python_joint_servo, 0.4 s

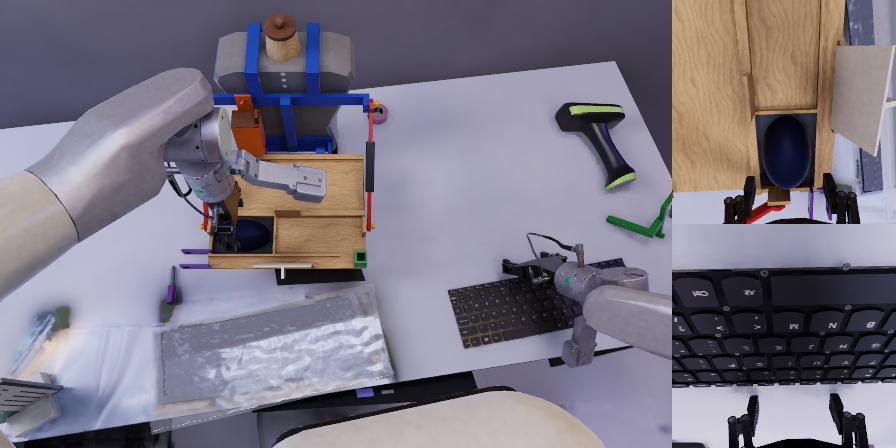R joints 81 93 -128 -120 -84 -10 29, 312 -382 21, 51 -1 -86, 3 100 0, 68. L joints -115 25 127 -87 -42 34 -62, 447 123 161, 2 -1 -100, -98 21 -2, 66. Camera 124 29 848, 38 -9 -92, -22 -98 0
right.servo_j([1.414, 1.621, -2.232, -2.103, -1.459, -0.182, 0.501])
right.gripper.move(0.068)
left.servo_j([-2.002, 0.433, 2.214, -1.518, -0.735, 0.602, -1.081])
left.gripper.move(0.066)

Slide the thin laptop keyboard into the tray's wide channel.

right.servo_j([1.408, 1.609, -2.239, -2.092, -1.460, -0.170, 0.498])
right.gripper.move(0.070)
